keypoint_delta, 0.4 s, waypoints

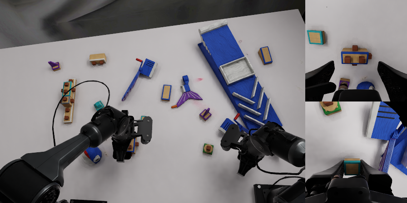R 222 800 165, 2 100 2, 56 -3 83, 31. L -165 781 214, -2 100 -1, -4 -1 -100, 90. Camera 843, -9 91 41, 99 10 0

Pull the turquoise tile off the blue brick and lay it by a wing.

R501504497519498521485500470 L500500500500500495500500504
